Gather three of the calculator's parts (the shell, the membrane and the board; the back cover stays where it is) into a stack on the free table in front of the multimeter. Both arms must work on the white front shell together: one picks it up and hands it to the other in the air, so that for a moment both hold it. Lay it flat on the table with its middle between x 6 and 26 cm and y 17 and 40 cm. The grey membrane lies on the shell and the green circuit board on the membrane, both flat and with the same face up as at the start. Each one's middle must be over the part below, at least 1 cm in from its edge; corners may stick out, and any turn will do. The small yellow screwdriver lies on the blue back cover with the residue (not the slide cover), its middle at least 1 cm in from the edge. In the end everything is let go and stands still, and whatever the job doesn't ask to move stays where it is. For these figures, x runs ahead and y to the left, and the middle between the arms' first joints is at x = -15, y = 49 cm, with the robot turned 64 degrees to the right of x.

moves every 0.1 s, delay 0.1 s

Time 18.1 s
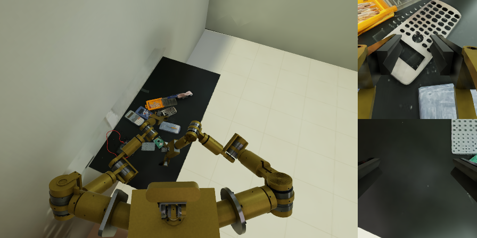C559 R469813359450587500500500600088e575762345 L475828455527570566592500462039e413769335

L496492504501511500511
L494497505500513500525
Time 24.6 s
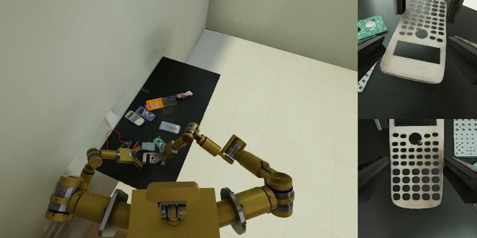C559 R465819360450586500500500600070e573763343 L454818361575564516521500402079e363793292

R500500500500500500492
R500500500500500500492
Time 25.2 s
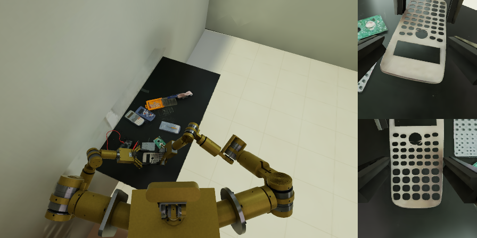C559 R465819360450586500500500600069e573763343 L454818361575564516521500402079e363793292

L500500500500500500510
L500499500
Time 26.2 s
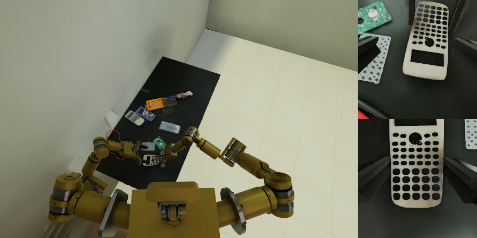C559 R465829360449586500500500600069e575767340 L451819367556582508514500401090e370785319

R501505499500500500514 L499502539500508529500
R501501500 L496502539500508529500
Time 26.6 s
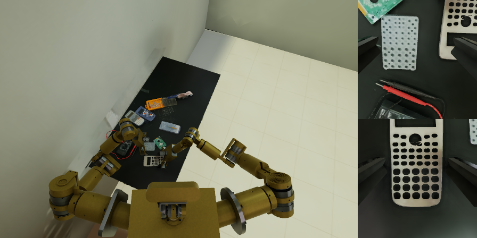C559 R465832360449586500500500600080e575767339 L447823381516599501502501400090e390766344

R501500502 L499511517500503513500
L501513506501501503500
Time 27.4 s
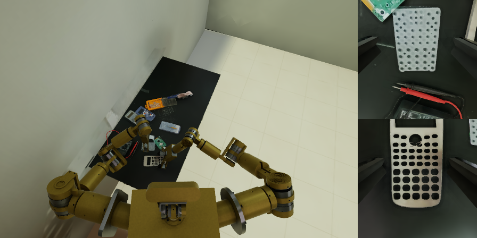C559 R465831360449586500500500600081e576767340 L447829387501600500497500400090e399759348

L498503499500500501492
L496507499500499501492
L496508499499499501489
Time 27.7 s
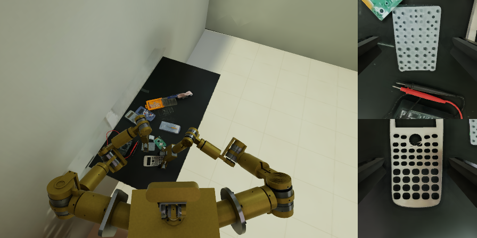C559 R465832360450586500500500600081e576767340 L447830387500600500497500400086e399759347

L496508500499500501494
L498505500
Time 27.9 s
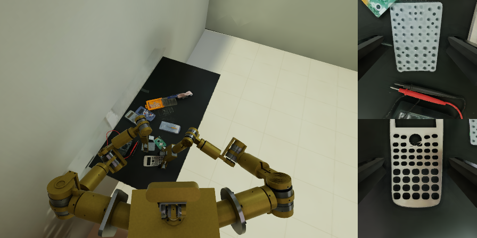C559 R465832360450586500500500600081e576767340 L446832387499600499498499400079e399760347

hold
hold
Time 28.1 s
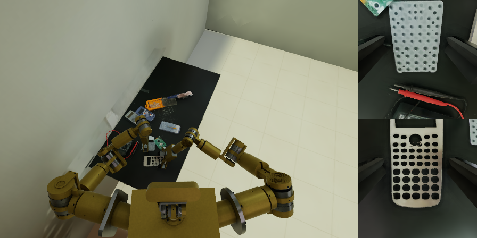C559 R465832360450586500500500600081e576767340 L446833387499600499498499400077e399760347

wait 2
R500492500 L500502500
R500485500 L500503500
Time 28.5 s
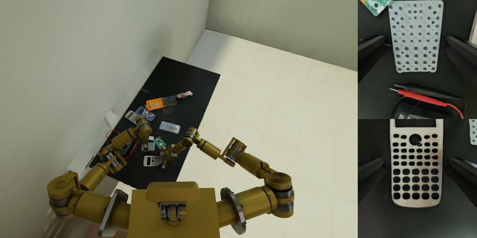C559 R465831360450586500500500600081e576767340 L446833387499600499498499400077e399760347

R508481496 L500502500500500500490
R516480490 L500500500500500500490
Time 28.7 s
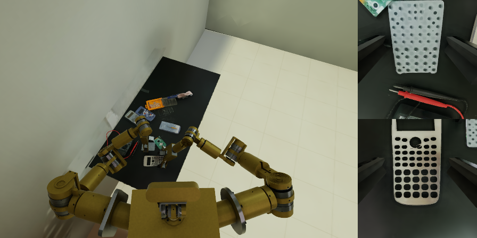C559 R466828359450586500500500600081e576766341 L446833387499600499498499400075e399760347

R530487483 L500500500500500500489
R540494477 L500500499500500500495
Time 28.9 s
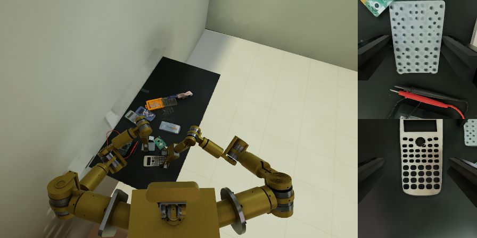C559 R470823357449586500500500600081e580767342 L446833388499600500497500400067e399760347

R545498475 L500500499500500500493
R545498475 L500500499500500500495
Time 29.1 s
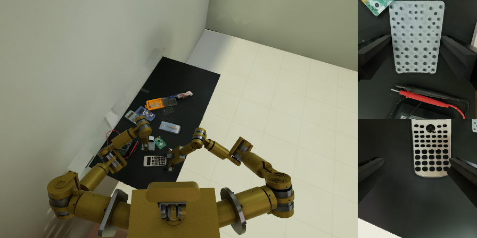C559 R479821351449586500500500600081e587770343 L446833388499600500497500400064e399760347

R543498476 L500500499500500500495
R542498476
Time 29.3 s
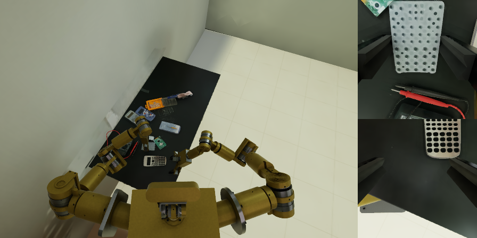C559 R488820346449586500500500600081e595772342 L446833388499600500497500400063e399760347

R531499483 L500500500500500500506
R520500490
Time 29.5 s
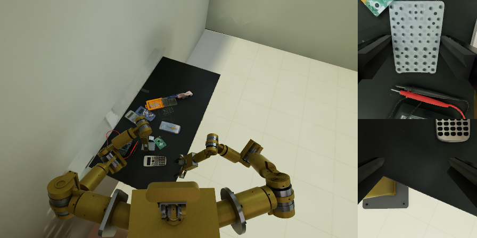C559 R496820341449586500500500600081e602774342 L446833388499600500497500400063e399760347

R510500496e510496504 L499501499
R503501500e504496504
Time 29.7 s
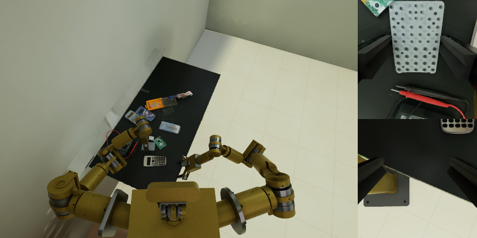C559 R500820339449586500500500600081e605774342 L446833388499600500497500400063e399760347

hold
hold
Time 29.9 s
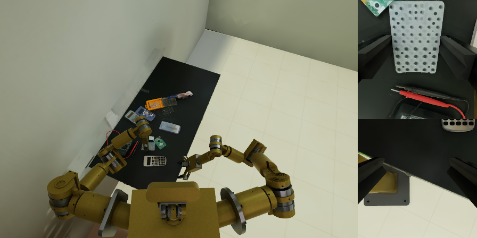C559 R500820339449586500500500600081e606773342 L446833388499600500497500400063e398760347

hold
L495497498
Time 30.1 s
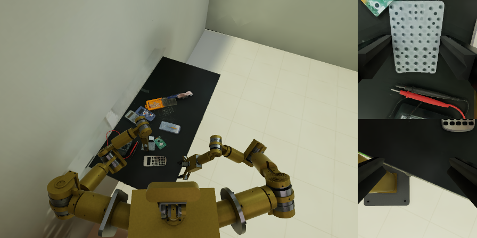C559 R500820339449586500500500600081e606773342 L446833388499600500497500400063e398760347

L490494496
L490483496
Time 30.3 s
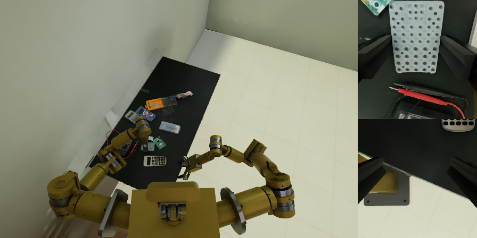C559 R500820339449586500500500600081e606773342 L444833387499600500497500400063e398761347

L492474496
L509480483
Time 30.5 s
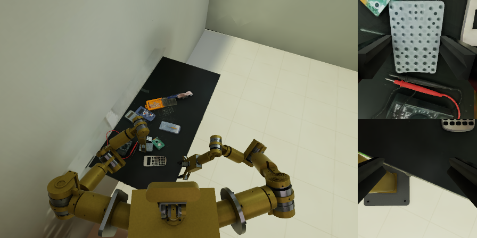C559 R500820339449586500500500600081e606773342 L442829385499600499497499400063e396761347

L524489470
L533495461
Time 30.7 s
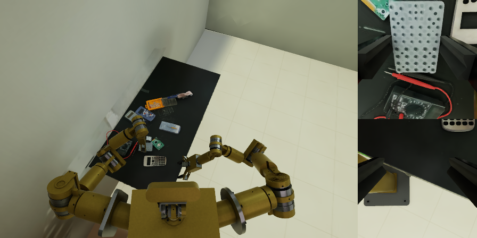C559 R500820339449586500500500600081e606773342 L444825381499600500498500400063e398761347

L536497457
L537498457
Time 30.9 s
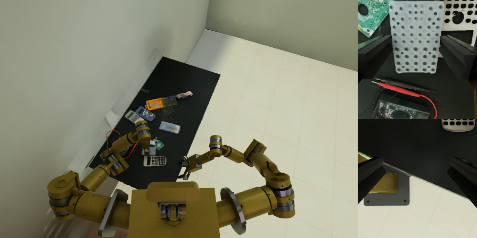C559 R500820339449586500500500600081e606773342 L451824373499600500499500400063e403762344

L536499458
L523505474
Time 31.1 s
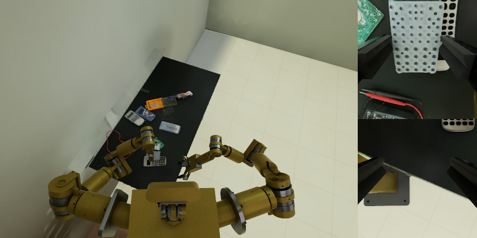C559 R500820339449586500500500600081e606773342 L459824364499600500498500400063e409764341

L510511489
L501510497
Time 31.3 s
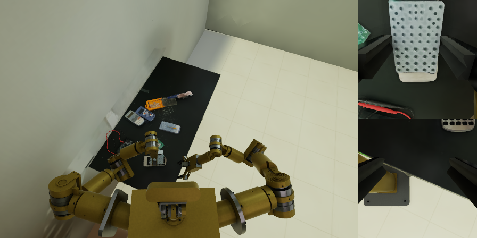C559 R500820339449586500500500600081e606773342 L464825360499600500497500400063e412765338

L499507499e493497506
L499503500e493495507
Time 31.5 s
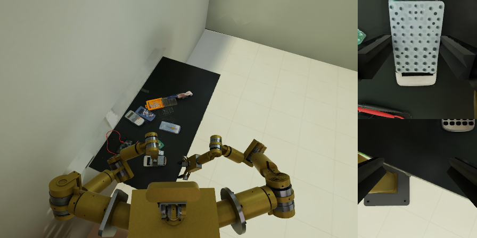C559 R500820339449586500500500600081e606773342 L464827359499600499497499400063e412766338

L497500503
hold
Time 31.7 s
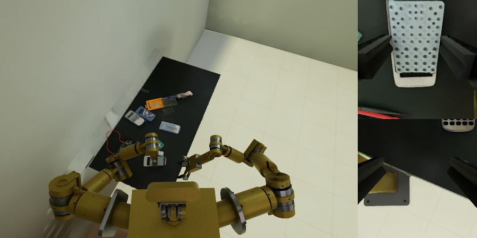C559 R500820339449586500500500600081e606773342 L463828359499600499497499400063e410765339

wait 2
L501502501
L501504502
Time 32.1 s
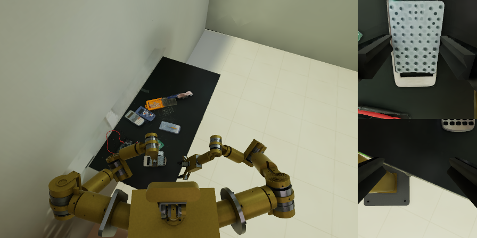C559 R500820339449586500500500600081e606773342 L464828359499600499497499400063e410765339

L501505502
L501505502e497495506
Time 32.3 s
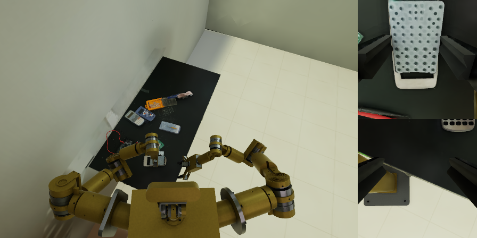C559 R500820339449586500500500600081e606773342 L464829359499600499497499400063e410765339

L501505501e495495507
L498504503
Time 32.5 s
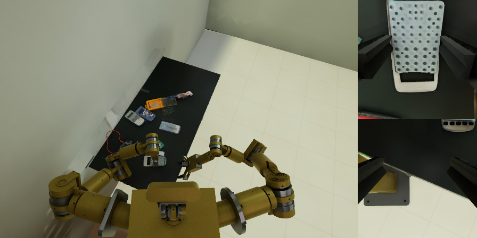C559 R500820339449586500500500600081e606773342 L465830359499600499497499400063e409765340

L499503501500500501514
L499501500
